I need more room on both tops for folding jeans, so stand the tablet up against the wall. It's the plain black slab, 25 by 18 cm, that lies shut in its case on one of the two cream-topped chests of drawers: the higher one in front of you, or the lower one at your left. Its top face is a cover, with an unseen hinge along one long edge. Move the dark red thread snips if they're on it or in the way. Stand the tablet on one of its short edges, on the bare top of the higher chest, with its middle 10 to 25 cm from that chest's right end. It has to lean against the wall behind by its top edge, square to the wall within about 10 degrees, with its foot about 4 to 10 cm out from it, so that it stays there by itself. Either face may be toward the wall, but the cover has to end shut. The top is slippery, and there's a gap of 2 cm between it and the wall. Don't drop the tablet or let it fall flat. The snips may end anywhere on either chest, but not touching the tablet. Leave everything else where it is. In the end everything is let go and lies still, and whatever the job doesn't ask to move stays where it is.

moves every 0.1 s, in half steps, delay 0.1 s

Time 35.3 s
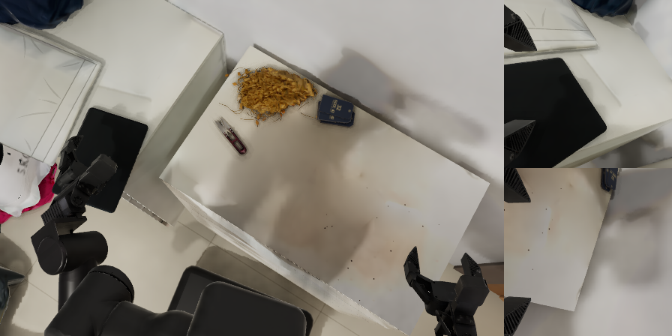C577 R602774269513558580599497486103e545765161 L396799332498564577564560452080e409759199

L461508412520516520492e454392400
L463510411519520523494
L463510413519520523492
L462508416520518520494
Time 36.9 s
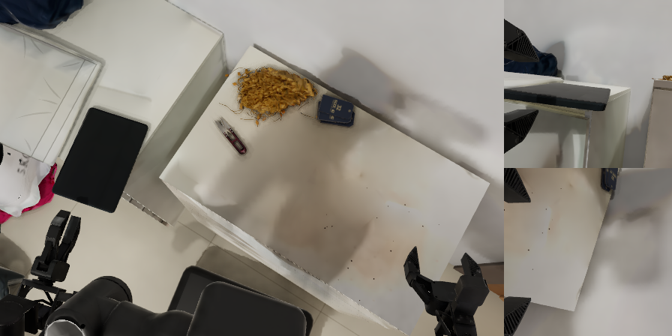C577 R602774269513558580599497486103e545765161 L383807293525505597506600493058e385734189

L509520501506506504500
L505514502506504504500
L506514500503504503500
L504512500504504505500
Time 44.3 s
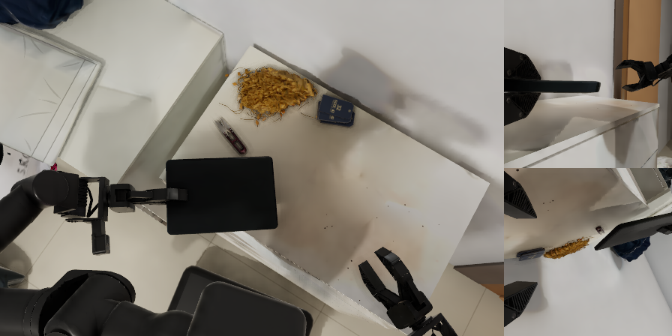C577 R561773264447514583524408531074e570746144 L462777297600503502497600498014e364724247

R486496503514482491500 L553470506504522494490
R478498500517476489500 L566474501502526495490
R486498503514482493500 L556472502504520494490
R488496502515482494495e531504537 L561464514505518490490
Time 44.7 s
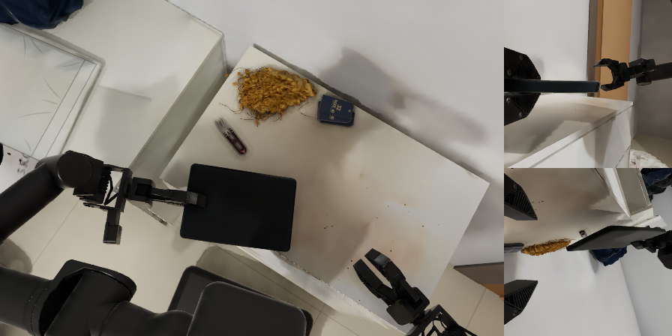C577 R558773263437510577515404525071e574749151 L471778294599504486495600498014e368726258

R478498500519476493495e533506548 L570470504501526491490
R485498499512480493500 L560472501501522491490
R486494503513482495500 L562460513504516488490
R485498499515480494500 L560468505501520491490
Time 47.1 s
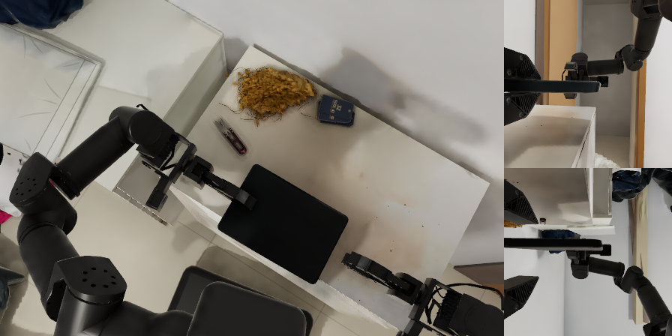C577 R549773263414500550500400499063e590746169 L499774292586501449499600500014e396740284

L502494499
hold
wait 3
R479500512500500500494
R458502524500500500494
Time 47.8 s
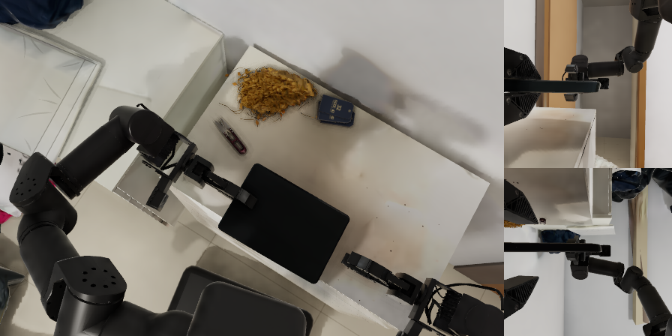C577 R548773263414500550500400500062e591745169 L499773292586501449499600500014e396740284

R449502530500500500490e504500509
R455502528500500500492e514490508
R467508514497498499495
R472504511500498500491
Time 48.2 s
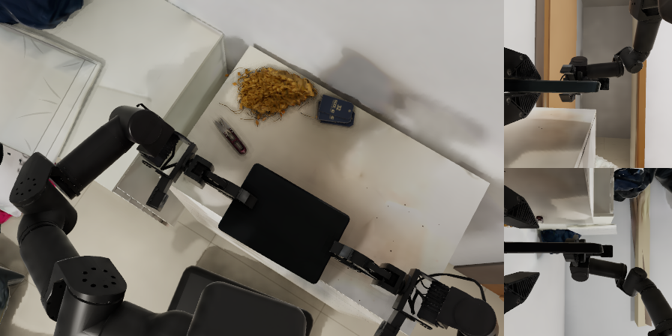C577 R540773268414500551500400500053e591746170 L499773292586500449499600500014e396740284

R477500513500500500493
R477500513500500500494e505498507
R483500511e507496508
R488502507
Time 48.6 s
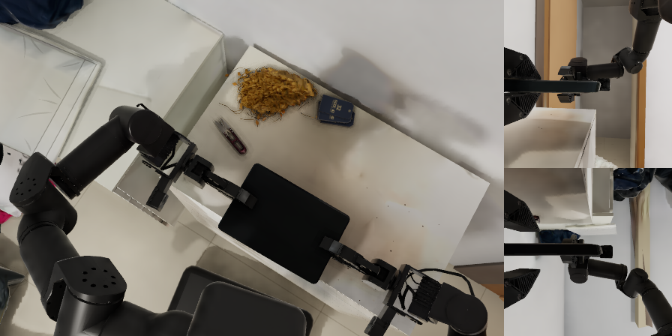C577 R535773270414500551500400500045e590747171 L499773292586500449500600500014e396740284

R491500505
R492498507500500500488
R490500508501500502488
R488500509503500501491
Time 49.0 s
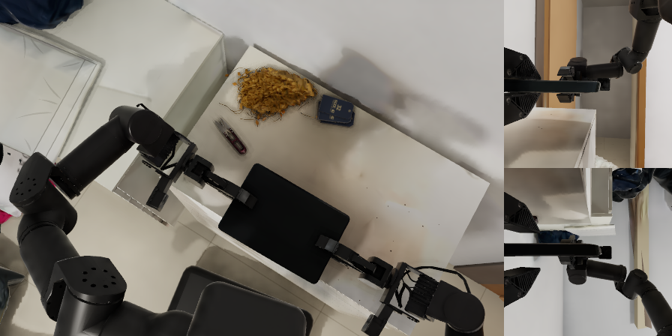C577 R533774271414500550500400500039e591747172 L499773292586500449500600500014e396740284

R490502508
R495500504500500500466e505496502
R499500503499500498466e507494502
R500500500499498498476
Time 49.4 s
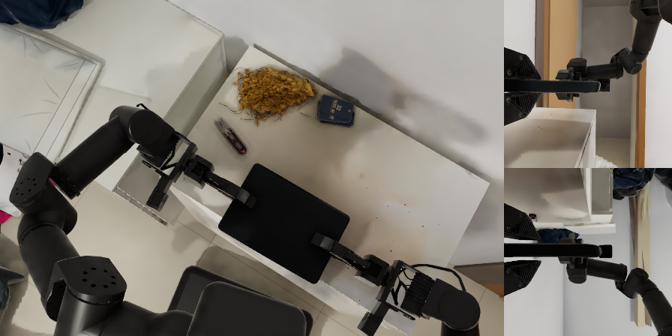C577 R532774272414499550501400500020e590747172 L499773292586500449500600500014e396740284

R500502500500500500486
R500502500500500500486
R500504500500500500486
hold
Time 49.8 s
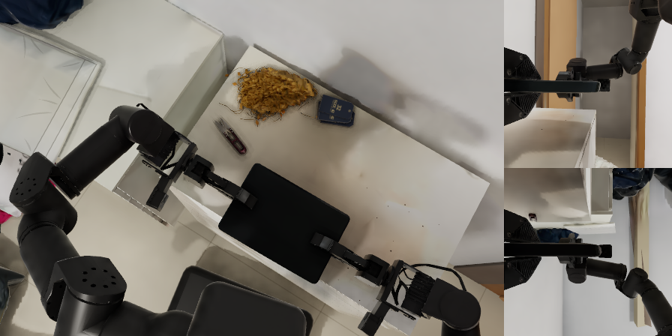C577 R532773272414499550501400500015e591747172 L499773292586500449500600500014e396740284

hold
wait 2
L500502500500500500514
L500502500500500500507
L500502500500500500506
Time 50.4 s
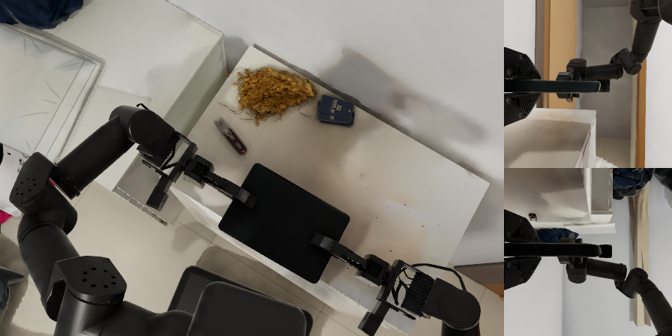C577 R532774272413499550500400500015e591747173 L499773292586500449500600500019e396740284

L500504500
L500504500
L498504501
L500504500501500502519
L500504500501500502519
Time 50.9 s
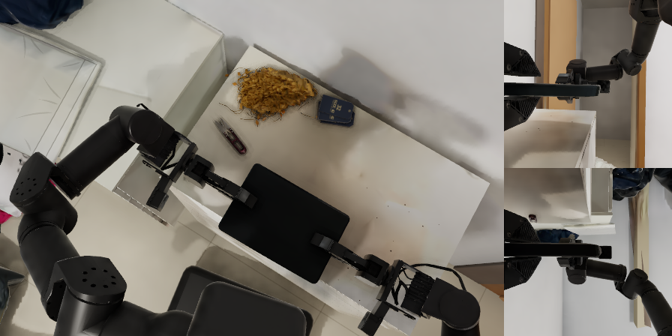C577 R532774272413500550500400500015e590747173 L499772292586500449500600500024e396740284

R500494500 L498502501500500500515
R500492500 L496506501501500502505
R500490500 L498508501
R501490502 L498506501
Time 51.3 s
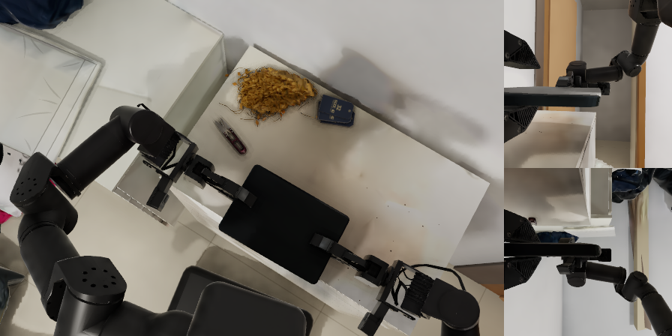C577 R532775272413501550499400501015e590747172 L499772292586499449501600499041e396740284

R499490503 L498504501
R499490503 L498504501
R499490503 L498504501500500500521
R501492502 L497502499500500500521
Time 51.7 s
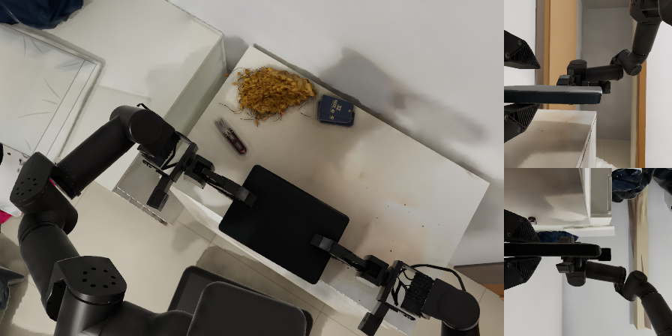C577 R532775272413501550500400500015e591747172 L499772292586499449500600500043e396740284

L499502498501500502516
L499502498500500500506
L500500500
hold
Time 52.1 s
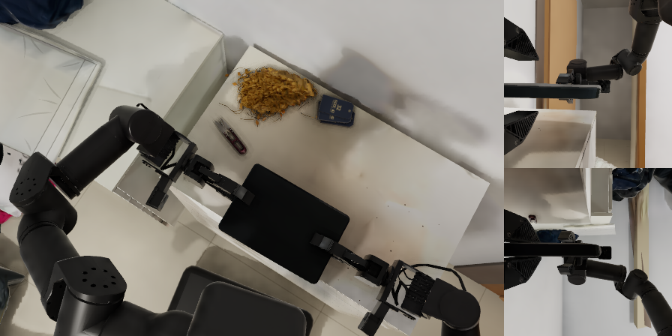C577 R532774272413500550500400500015e591747172 L499773292586500449500600500061e396740284

hold
hold
L476500515
L449500530
L455502528
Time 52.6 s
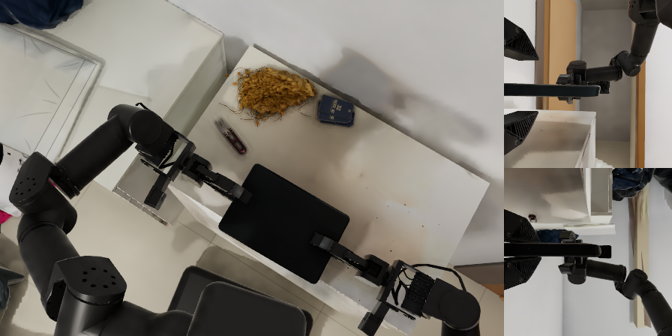C577 R532774272413500550500400500015e591747173 L496772293586499449501600499062e395740284

R514498503499500496490 L455500528501496502500
R527496505 L443498530501494502500e468464501
R527500505496500495490 L448502528501492504500e469464503
R534500504496502495490 L445502525501486504515
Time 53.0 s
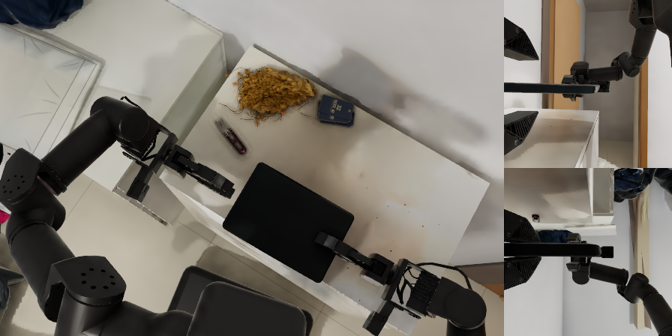C577 R535773273414501550499400500015e592745173 L487772299587499451501600500062e391735284

R545498507495502493490 L436496524500480500515
R550498507495502491490 L431500521499478503512
R559490510494502489490e537458512 L434500518499478503518
R569488508493504488490e540448511 L434500518499476503515
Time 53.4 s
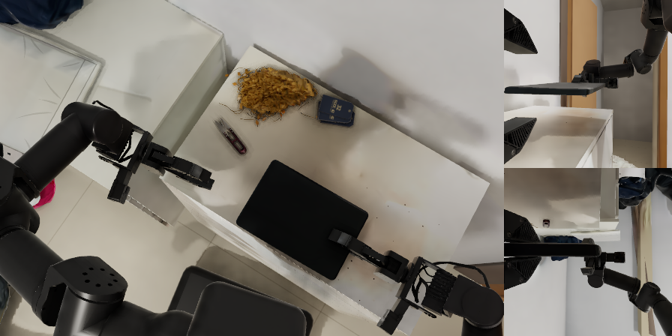C577 R543771274414506551495400503015e596741175 L476771304593499464501600500077e382728280

R576488510493504486490 L430502518499476503511
R550496507494504489490 L452504507499486503500
R549492505491504488490 L452502507499484503514
R559486504489508487490 L444496517498478501513
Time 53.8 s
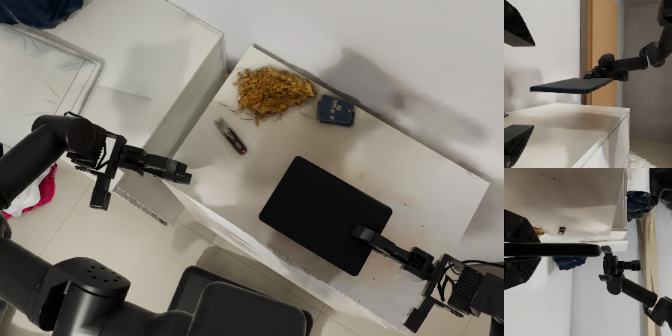C577 R555768276416515553487401507015e602733176 L465771308597499477501600501091e373720274

R576482508489510483490 L427502517497476503511
R551492504493506488490e522452500 L453504507497486503505
R550488503491508486490e521442494 L479508495
R558482502485512482490 L497502497
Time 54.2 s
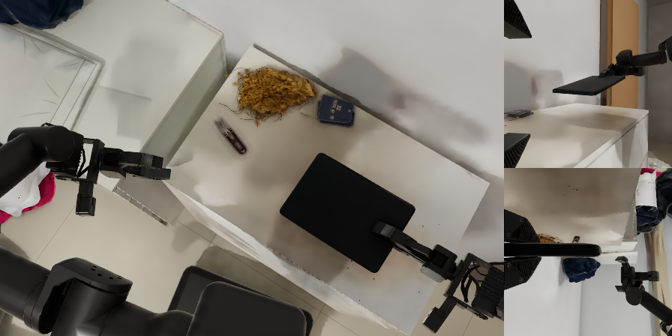C577 R565765278420523556480403513015e606725176 L455770311599500490500600500103e369712271

R565480503486514480490
R563478504483518478490
R563476502478522476490
R563476502476524475490
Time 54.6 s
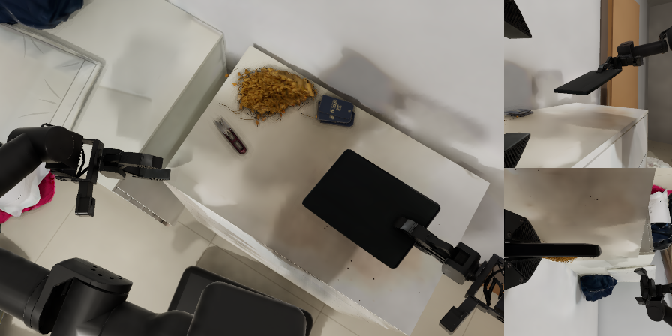C577 R577758279432539562471408527015e610707173 L455770311599500490500600500103e369712271

R553482499474524476490
R540488498473524478490
R536490499473526478490
R530486506475526479490
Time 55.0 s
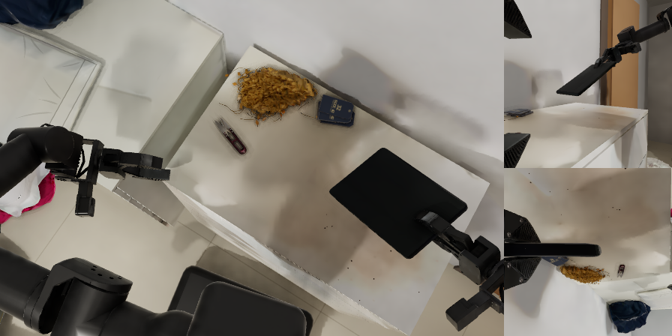C577 R586753282450558565466418547015e609679173 L455770311599500490500600500103e369712271

R529484510476526481490
R525486514477528483490
R520486520477528483490
R515486524475528486490
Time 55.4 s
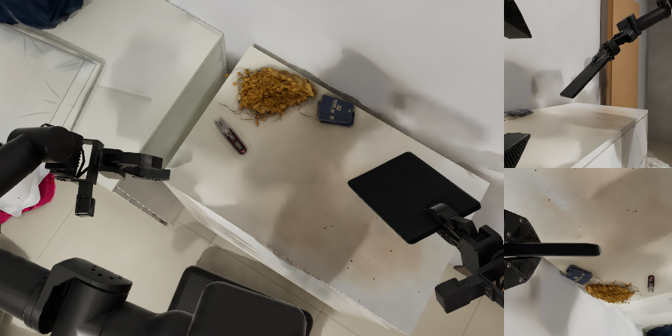C577 R591749285470572562471431567015e603663174 L455770311599500490500600500103e369712271

R514488527475528486490
R516490530476528488490
R514492533477528489490
R516494537476528492490
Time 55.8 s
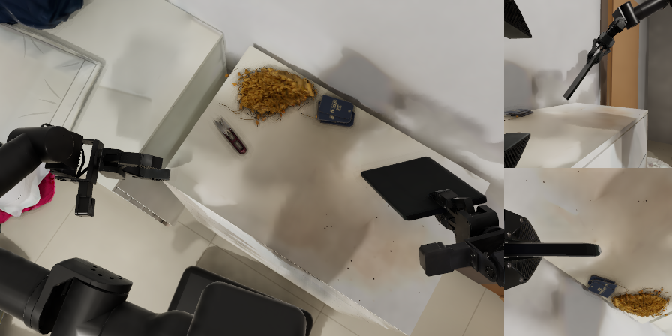C577 R592747291487583554485445582015e599653182 L455770311599500490500600499103e369712271

R517494539476528492490
R521492544478528491490
R522492547478528491490
R523494549477528496490e477490588
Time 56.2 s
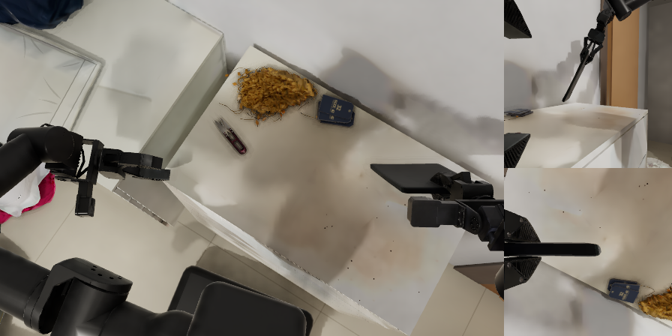C577 R594746298499592540504460591015e594647196 L455770311599500490500600499103e369712271

R525494550478530498490e479500587
R527496550480532499490
R527496550480530499490
R521496533489516498490
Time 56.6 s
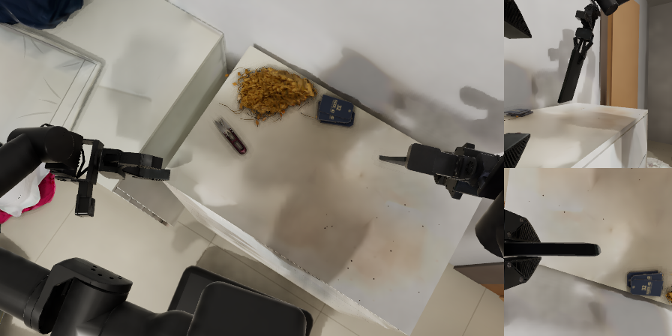C577 R596746306504596527524473593015e590646211 L455770311599500490500600499103e369712271

R522496530490514497490
R524496525487520500490
R526494531489520500490
R520494520495510498490
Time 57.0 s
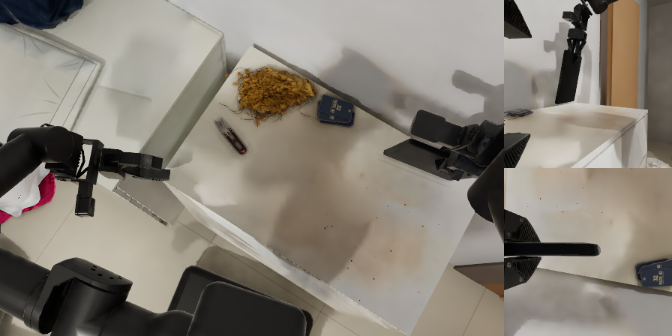C577 R598746312505599516540483590015e586648223 L455770311599500490500600499103e369712271

R518494515495508498490
R518494515494510500490
R519494516494510500490
R518494515495508498490
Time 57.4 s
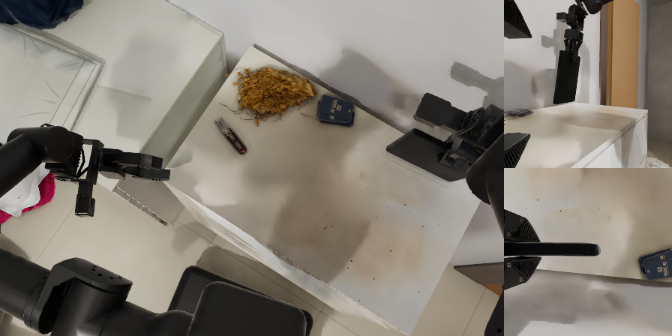C577 R600746315504599512547488588015e584650229 L455770311599500490500600499103e369712271

R518494513495508498490
R516492513495508498490
R515494511495508498490
R514494508
